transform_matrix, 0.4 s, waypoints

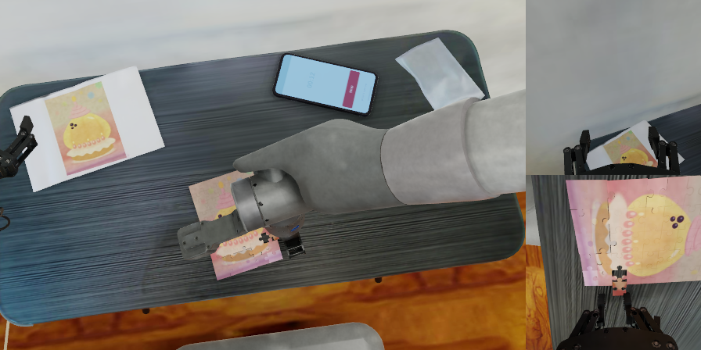R 325 -36 16, 2 -10 -99, 98 19 0, 21. L 460 317 233, 93 -25 -28, -27 -96 -1, 70. Camera 144 27 964, 28 -3 -96, -12 -99 0
right matrix: -0.193 0.981 0.017 0.325 0.975 0.194 -0.104 -0.036 -0.106 -0.004 -0.994 0.016; gripper: 0.021
left matrix: 0.265 -0.266 0.927 0.460 -0.083 -0.964 -0.253 0.317 0.961 -0.010 -0.277 0.233; gripper: 0.070

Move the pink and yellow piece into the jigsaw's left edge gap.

right matrix: -0.237 0.972 0.009 0.319 0.971 0.237 -0.028 -0.045 -0.029 0.003 -1.000 0.017; gripper: 0.022
